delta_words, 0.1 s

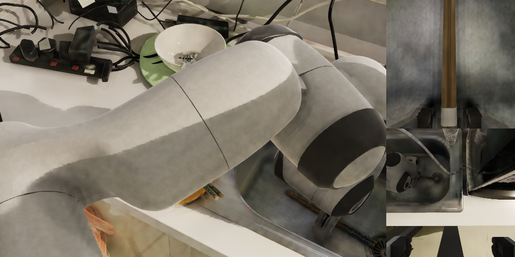R 451 379 259, 1 100 5, 86 1 -51, 78. L 336 924 564, -2 100 2, 61 0 79, 33. Camera 733, 1 74 67, 100 -1 0

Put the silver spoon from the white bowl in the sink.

L right 2 tipnear 1 tipright 1 close 1
